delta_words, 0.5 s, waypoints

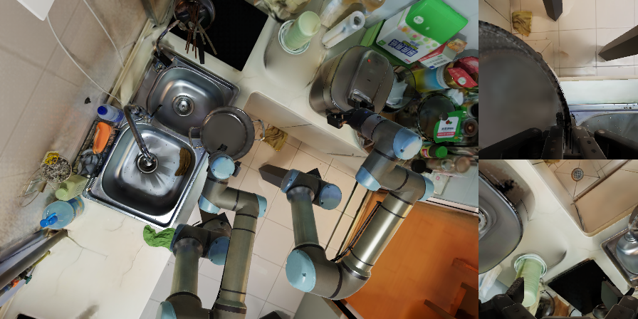R 533 937 117, -18 88 43, -92 1 -40, 88. L 129 1200 -74, 3 100 4, -49 5 -87, 7. Camera 1555, 19 98 -7, 98 -19 0

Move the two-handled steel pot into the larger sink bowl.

L left 165 down 25 near 73 ccw 28 close 6
